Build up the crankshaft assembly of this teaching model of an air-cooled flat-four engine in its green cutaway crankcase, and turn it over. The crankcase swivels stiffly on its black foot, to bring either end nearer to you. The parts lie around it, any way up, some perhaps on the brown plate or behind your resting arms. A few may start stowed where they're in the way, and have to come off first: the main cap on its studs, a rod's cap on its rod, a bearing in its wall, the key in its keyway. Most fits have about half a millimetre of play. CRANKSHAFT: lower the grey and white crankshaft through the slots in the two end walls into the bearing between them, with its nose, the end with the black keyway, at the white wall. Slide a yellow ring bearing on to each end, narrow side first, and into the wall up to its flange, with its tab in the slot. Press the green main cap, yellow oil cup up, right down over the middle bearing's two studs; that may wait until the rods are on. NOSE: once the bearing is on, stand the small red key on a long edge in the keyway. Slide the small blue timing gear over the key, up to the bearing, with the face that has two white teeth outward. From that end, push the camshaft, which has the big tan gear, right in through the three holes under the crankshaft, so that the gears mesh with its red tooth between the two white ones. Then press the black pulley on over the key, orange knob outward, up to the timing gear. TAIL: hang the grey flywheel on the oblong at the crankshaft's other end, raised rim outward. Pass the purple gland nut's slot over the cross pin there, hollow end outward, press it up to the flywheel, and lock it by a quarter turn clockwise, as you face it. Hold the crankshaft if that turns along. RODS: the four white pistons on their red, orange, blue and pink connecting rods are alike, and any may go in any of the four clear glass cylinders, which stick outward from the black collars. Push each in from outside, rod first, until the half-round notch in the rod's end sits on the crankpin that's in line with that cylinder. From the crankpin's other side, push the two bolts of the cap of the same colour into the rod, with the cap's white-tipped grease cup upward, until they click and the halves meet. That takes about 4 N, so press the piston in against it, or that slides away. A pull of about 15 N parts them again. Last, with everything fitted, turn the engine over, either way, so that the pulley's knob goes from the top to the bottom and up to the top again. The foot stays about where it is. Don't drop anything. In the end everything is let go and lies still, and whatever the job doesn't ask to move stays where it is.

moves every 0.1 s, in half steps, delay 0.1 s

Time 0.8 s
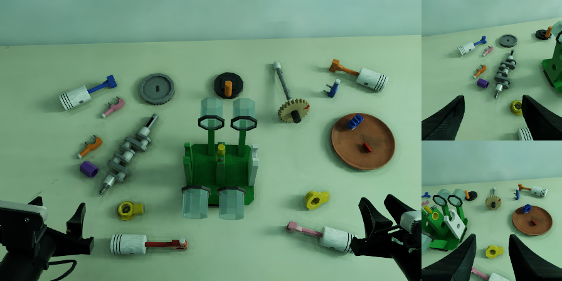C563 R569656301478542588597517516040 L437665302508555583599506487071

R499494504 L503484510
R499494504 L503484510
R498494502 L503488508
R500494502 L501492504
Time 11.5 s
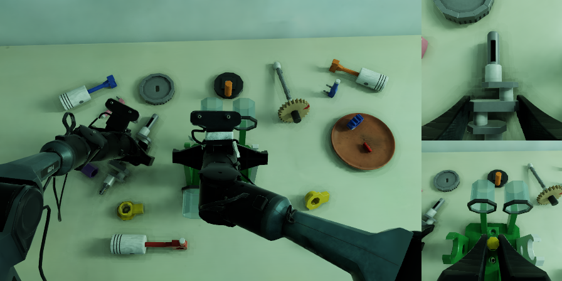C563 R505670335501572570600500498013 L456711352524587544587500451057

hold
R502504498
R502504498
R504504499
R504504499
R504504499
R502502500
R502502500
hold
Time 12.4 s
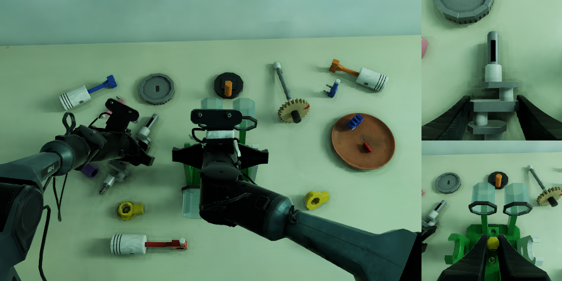C563 R505669335501572570600501498013 L456711352524587544587500451057

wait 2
R509482491500498498490 L504474499500502500490
R518460481498496498490 L508448499502504498490
R533456463497492496490 L524428497504510497490
R545464447495490495490 L540412496506520497490
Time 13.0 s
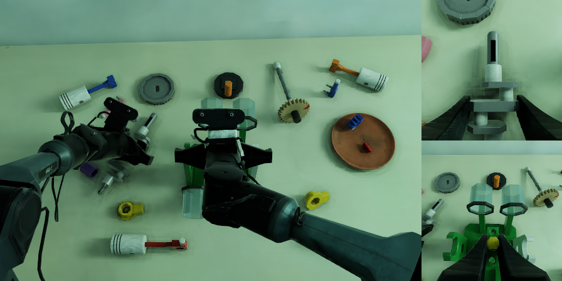C563 R507666333501572570600499500013 L456709352524587544587500451057

R547478445495490493490 L544414496506520497490
R551490444495490493490 L549418489506522497490
R554494444495488493490 L553420486508524497490
R556496441495488493490 L556418484508528497490
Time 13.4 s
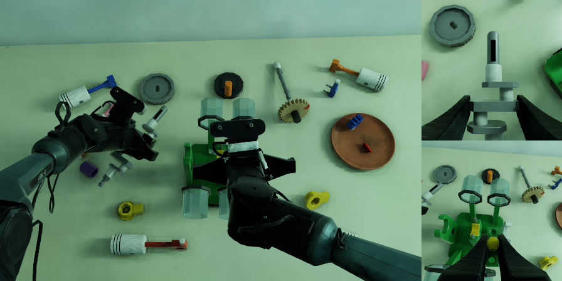C563 R516662324500573568600495506013 L463697351530585542582500442057

R558502441495488491490 L558416480508530499490
R560508443495488491490 L557416476510530499490
R561512445495488491490 L557418472510530499490
R563518448496488488490 L558422469508532499490
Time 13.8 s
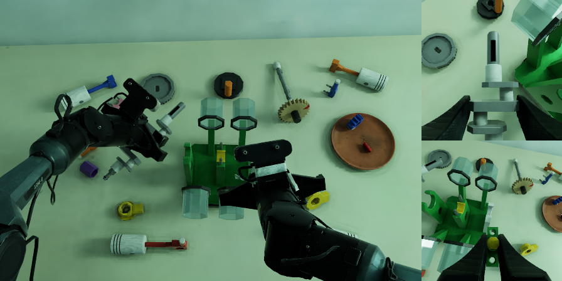C563 R526662314499574567598489514013 L472686347538583540572501431057

R566524452498488486490 L560424469508534501490
R564526456498490486490 L558426469508536501490
R565532472505492481490 L562430467508538501490
R565534487513494476490 L566434466507540503490
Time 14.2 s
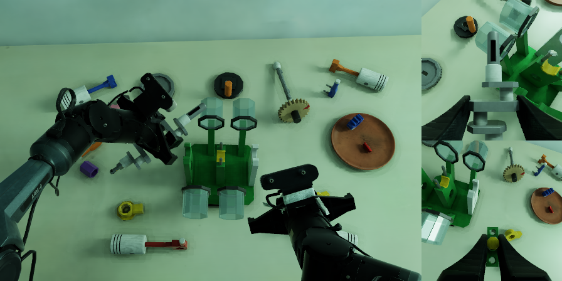C563 R538666306501576565596481520013 L482676343545582535559502419057

R552528497513496478490 L557446472505534503490
R540522510519498477490 L561452473503538504490
R533518519527496476490 L567460474501542506490
R521512517522498483490 L552474480501532506490
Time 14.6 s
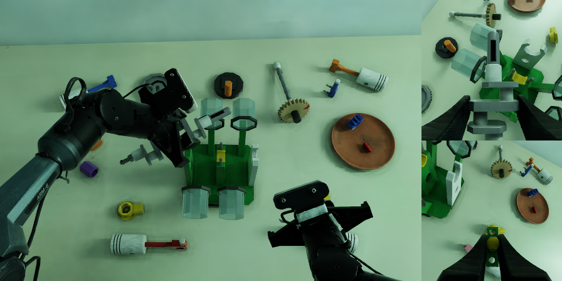C563 R546671305509569572591466522013 L493668339551582527542504409057

R510506513513500490490 L556490480497534507490
R501502506 L564498483495538509490
R500504502 L549500487497532507490
R502504502 L546504483497530507490
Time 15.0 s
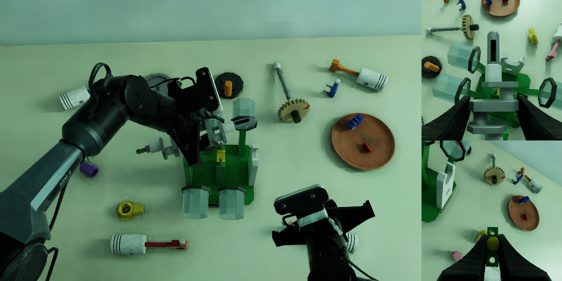C563 R548671307511563577589459521013 L503666337553583516524503403057

R502504502 L544506484497530508490
R502504502 L546506485497530508490
L533504487497522507490
L521508489499516504490
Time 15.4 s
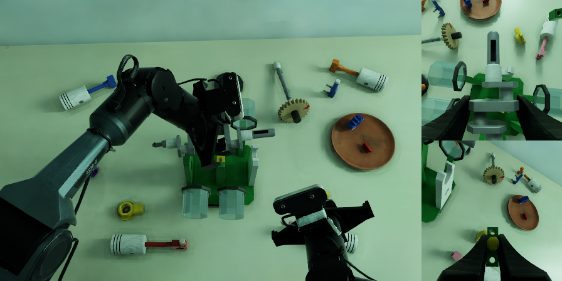C563 R548672307512563577589459520013 L511668335552585506509502400057

L513512490499512504490
L511514492501512504490
L511512492500512502490
L511510492500510502490
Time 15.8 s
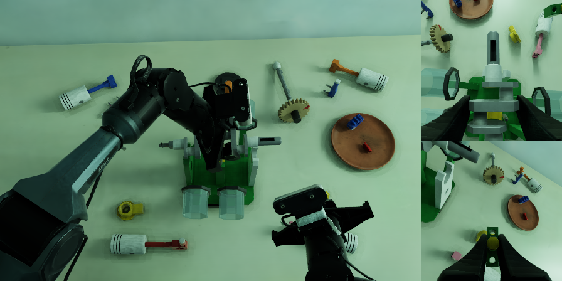C563 R548672307512563577589459520013 L513671334551586502503500400057

L511508494500510502490
L511506494500508502490
L511504494500508500490
L507500495500506500490
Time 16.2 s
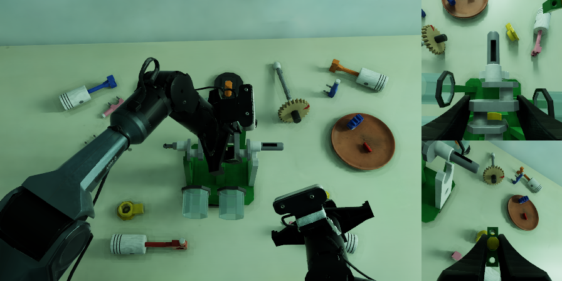C563 R548672307512563577589459520013 L515674333550587500499500400057

L504496497
L504492497
L504490497
L504490497
L504490497
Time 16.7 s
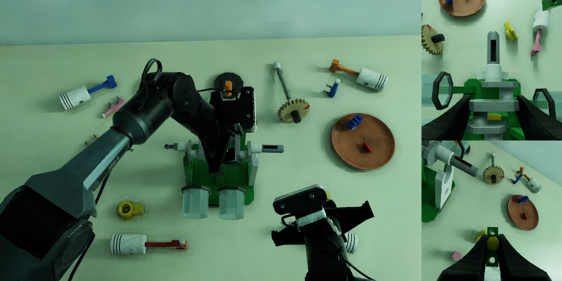C563 R548672307512563577589459520013 L515675333549587499498500400057

L504492497
L502494498
hold
hold
